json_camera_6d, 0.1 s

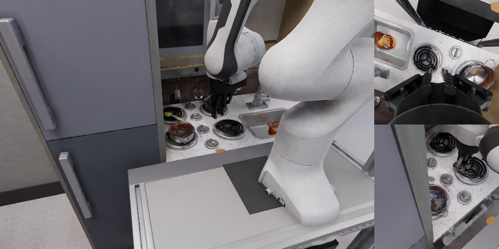R 117 -46 822, 5 79 62, -81 39 -43, 28. Camera 588, 0 -82 -57
{"arm": {"position": [0.117, -0.046, 0.822], "rotation": [0.582, 0.477, -0.659, -0.811, 0.392, -0.434], "gripper": 0.028}}

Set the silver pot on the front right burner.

{"arm": {"position": [0.075, -0.045, 0.811], "rotation": [0.588, 0.457, -0.668, -0.808, 0.369, -0.459], "gripper": 0.028}}
